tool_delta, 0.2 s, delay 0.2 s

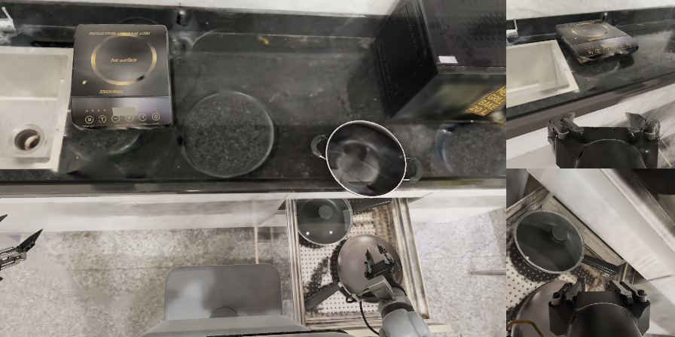R 447 949 97, 17 70 69, 71 -57 41, 28. L -445 753 121, 29 61 74, 94 -3 -34, 88. Camera 846, 8 94 33, 100 -9 0

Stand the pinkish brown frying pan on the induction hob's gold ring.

R531463534501504529499
